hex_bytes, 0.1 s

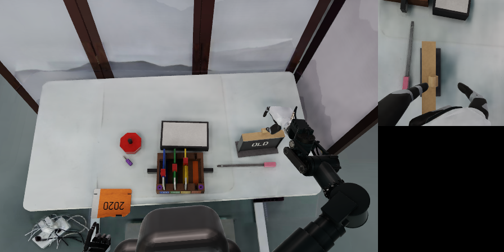R 308 1072 529, -35 94 4, -12 -8 99, 45, tips -32 124 186, -37 183 193, -34 130 137, -57 132 135, -75 133 133. L -333 1260 183, -17 1 98, 0 100 -1, 30, tips 48 127 183, 54 173 190, 48 129 136, 70 131 131, 89 132 128. Camera 1275, 2 90 43, 100 -2 0

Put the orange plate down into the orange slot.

80080080080080080073A8008008008008008008008008008008008008008008007FF81C83B800800800A18800800800800800800800800800800800800800800800
